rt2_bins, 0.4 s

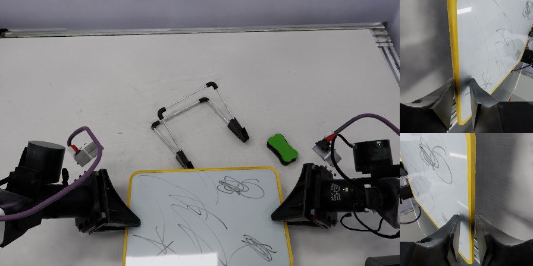R 151 -163 57, 28 74 -61, 0 -64 -77, 18. L 154 125 56, 25 -73 -63, 1 -65 76, 20. Camera -115 -2 715, 58 -1 -82, -3 -100 -1

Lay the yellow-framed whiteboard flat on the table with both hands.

0 128 128 119 128 128 128 255 128 129 119 128 127 128 255
